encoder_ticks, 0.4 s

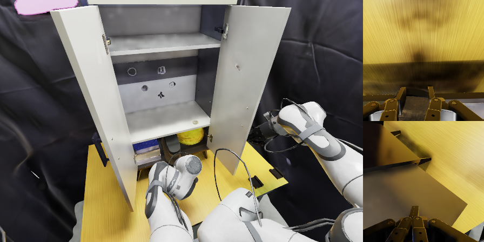R joints 19 -58 -69 -133 -12 108 21, 306 -604 335, 45 48 -75, -67 -38 -64, 0. L joints 53 -60 -109 -114 -37 148 133, 400 -247 156, 61 2 -79, -1 100 2, 38. Camera -163 -66 940, 75 -29 -60, -36 -93 0
2267,1389,1258,537,1910,3279,2289,0,2651,1368,811,756,1631,3737,3566,38

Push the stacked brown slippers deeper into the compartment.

2267,1389,1258,537,1910,3279,2289,0,2733,1358,786,818,1630,3746,3590,38
